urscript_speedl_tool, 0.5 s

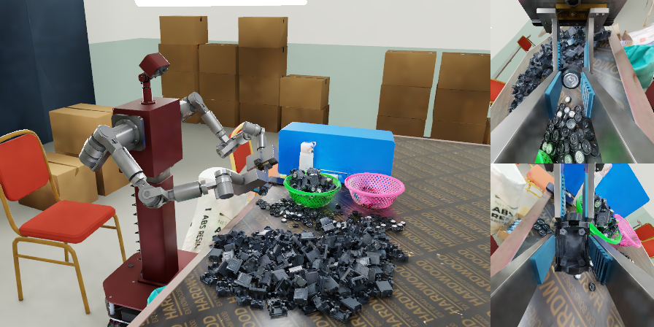R 69 722 1681, 51 49 71, 82 -51 -25, 40. L 76 708 1723, 0 45 -89, -82 51 26, 23. Camera 863, 0 34 94, 100 0 0

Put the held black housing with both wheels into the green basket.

speedl(in_tool([0.002, -0.002, 0.001, 0.00, 0.00, 0.01]), a=5) # right
rq_move(255) # right
speedl(in_tool([0.001, -0.001, 0.022, 0.00, 0.00, 0.00]), a=5) # left
rq_move(255) # left
